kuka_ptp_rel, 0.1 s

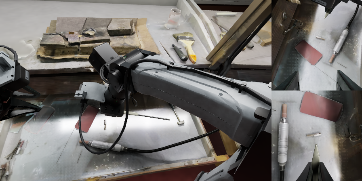R joints 34 99 77 -52 -7 -42, 300 0 178, 16 26 -95, 97 -23 10, 10. L joints 14 95 83 -82 44 94, 302 186 263, 13 -69 -71, -98 -20 1, 45. Camera 57 -2 622, 55 -20 -81, -20 -97 10

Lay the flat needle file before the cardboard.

R: PTP_REL {A1 -0.93, A2 1.01, A3 5.64, A4 -4.28, A5 0.50, A6 -2.74}
R: GRIP(0.0)
L: GRIP(45.6)
